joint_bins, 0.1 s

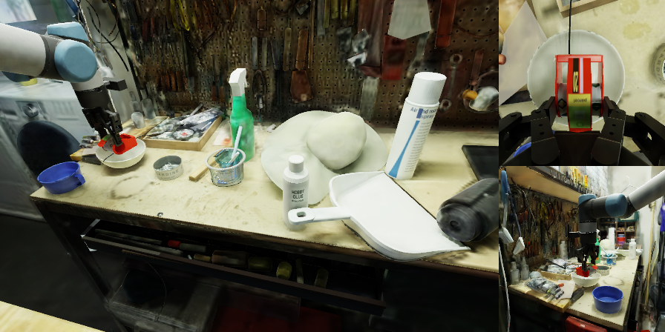R joints -193 -80 105 -116 -90 2, 545 14 99, 0 0 -100, -26 -97 0, 52. Camera -20 -600 443, 79 27 -55, 27 -96 -7

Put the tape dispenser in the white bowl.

128 130 130 124 128 128 36
